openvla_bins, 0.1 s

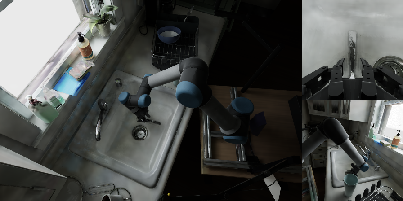R -26 128 1380, 48 52 71, -27 86 -44, 32. Camera 1142, 0 -45 -89

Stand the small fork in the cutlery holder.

128 128 129 128 128 128 96
